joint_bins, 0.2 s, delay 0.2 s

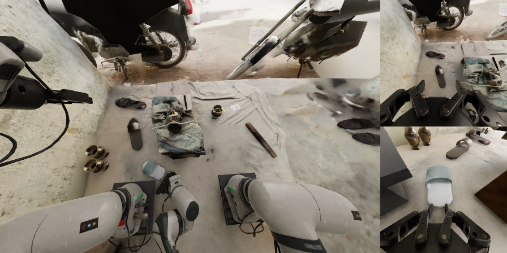R joints -13 -84 136 -129 158 161 -58, 89 150 40, 40 49 -78, 80 -60 3, 40. L joints 9 -63 3 -163 -3 128 12, 351 360 550, 49 0 -87, -1 -100 -1, 89. Camera 97 5 864, 40 -7 -91, -7 -100 5

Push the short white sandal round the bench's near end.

128 118 125 130 131 120 129 113 128 128 128 128 128 128 128 255
